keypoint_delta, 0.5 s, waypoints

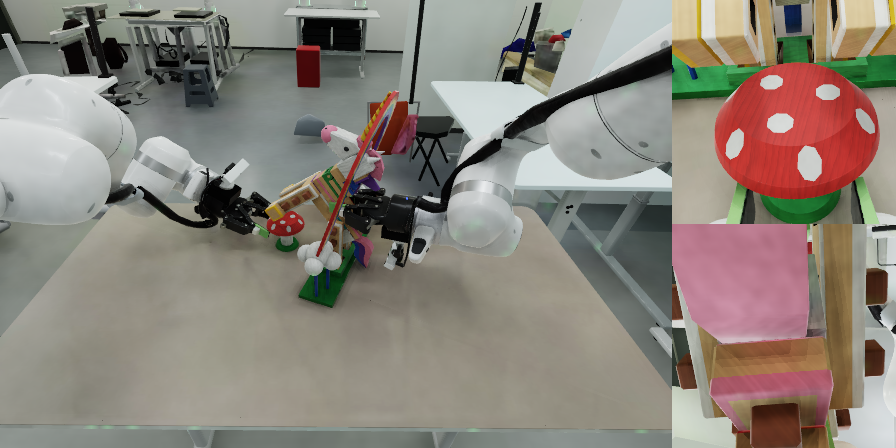R 12 424 619, -94 6 35, -35 1 -94, 32. L -145 543 678, 87 36 -33, -36 1 -93, 51. Camera 584, 1 61 79, 100 -2 0

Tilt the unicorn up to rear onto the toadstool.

R501502499488500471510500530 L471489512499499499500499499
